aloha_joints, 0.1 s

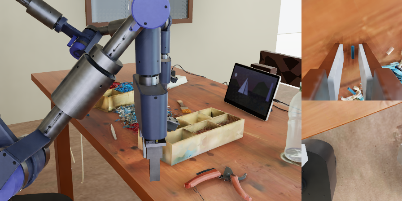R joints 119 -68 -67 -105 13 139 -4, 425 -480 111, 3 1 -100, -2 -100 -1, 90. L joints 36 85 -54 -58 -34 101 -36, 596 229 17, -1 -1 -100, -14 -99 1, 15. Camera 312 -1129 452, 16 94 -30, 99 -17 1
[0.624, 1.484, -0.942, -1.009, -0.597, 1.770, -0.628, 0.16, 2.081, -1.194, -1.166, -1.837, 0.228, 2.420, -0.073, 0.99]

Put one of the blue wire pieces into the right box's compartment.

[0.624, 1.484, -0.942, -1.009, -0.597, 1.769, -0.628, 0.16, 2.080, -1.198, -1.169, -1.839, 0.227, 2.419, -0.070, 0.99]
